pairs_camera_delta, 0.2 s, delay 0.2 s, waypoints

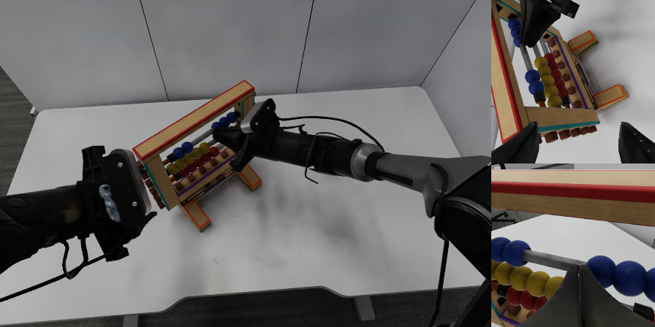R -51 -57 627, -89 -21 40, 42 -72 56, 0. L -153 46 460, 35 -5 94, 23 97 -3, 55. Camera 704, -1 -54 -84

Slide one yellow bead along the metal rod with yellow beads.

R: position x=+3 y=+22 z=-11 rotation rx=+0.2 ry=-0.6 rz=+0.2 | L: position x=+0 y=+0 z=+0 rotation rx=-0.3 ry=-0.3 rz=+0.0 grip=+1
